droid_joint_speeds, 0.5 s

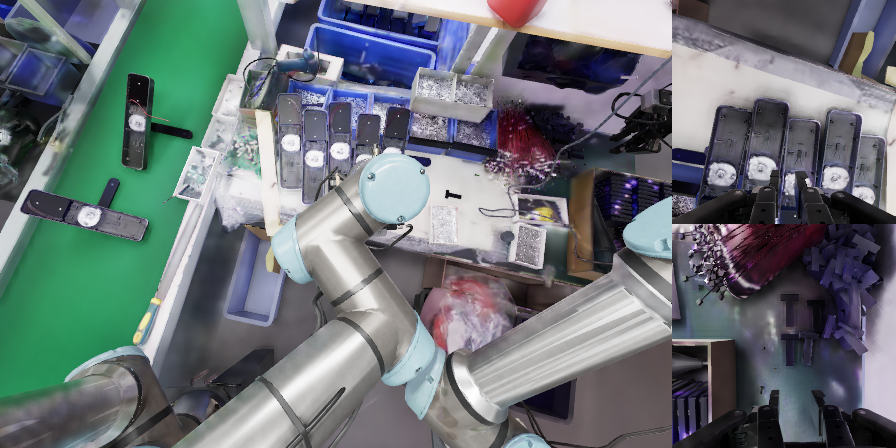R joints 46 -43 59 -106 -90 59, 656 -756 83, 0 0 -100, 97 -23 0, 32. L joints 34 -78 106 -132 -69 -57, 521 -58 179, 42 3 -91, -6 100 0, 17. Camera 283 8 746, 24 -3 -97, -2 -100 2

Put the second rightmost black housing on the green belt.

[0.00, 0.00, 0.00, 0.00, 0.00, 0.00, 0.63, 0.02, 0.48, -0.43, -0.11, -0.05, 0.20, 0.80]
